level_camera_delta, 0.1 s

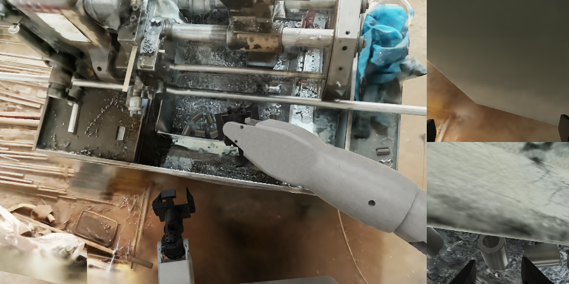R -101 817 228, -11 95 30, -99 -7 -14, 33. L -361 1085 60, -21 61 76, 98 16 13, 89. Base. Camera 882, -20 96 21, 98 20 0

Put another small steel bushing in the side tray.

R499508503500500501500 L500500500500500500499
